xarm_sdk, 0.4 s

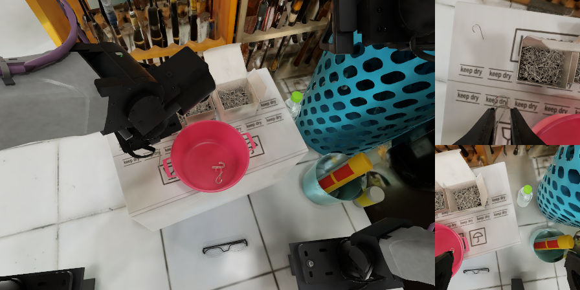R 278 -258 310, 49 -2 -87, -1 -100 1, 90. L 276 69 115, 44 17 -88, 38 -93 1, 13. Camera 25 -19 539, 42 -10 -90, -11 -99 6
right.set_servo_cartesian([278.0, -258.2, 309.9, 179.2, -29.3, -0.1])
right.set_gripper_position(850)
left.set_servo_cartesian([275.6, 68.6, 115.4, 179.2, -28.4, 22.5])
left.set_gripper_position(120)

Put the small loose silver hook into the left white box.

right.set_servo_cartesian([278.0, -258.2, 310.0, 179.2, -29.3, -0.1])
left.set_servo_cartesian([337.0, 47.5, 93.5, 180.9, -39.6, 11.5])
left.set_gripper_position(89)
